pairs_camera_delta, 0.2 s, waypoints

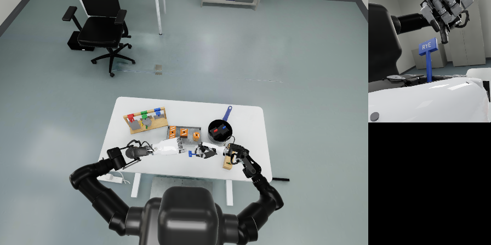R 65 182 971, -90 29 -34, -44 -67 59, 6, tips -54 123 195, -56 169 188, -63 128 153, -84 130 144, -104 131 134. L -3 151 923, 66 41 63, 75 -25 -61, 29, tips 38 125 192, 44 182 195, 56 130 159, 76 134 150, 96 137 141. Camera 1147, 2 -43 -90

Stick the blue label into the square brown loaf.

R: position x=-2 y=+1 z=+1 rotation rx=+1.2 ry=+1.2 rz=-1.6 grip=-6 thumb thumb_x=+0 thumb_y=+0 thumb_z=+0 | L: position x=+3 y=+4 z=-2 rotation rx=-0.9 ry=+0.7 rz=+0.0 grip=-1 thumb thumb_x=+0 thumb_y=+0 thumb_z=+0 index index_x=+0 index_y=+0 index_z=+0
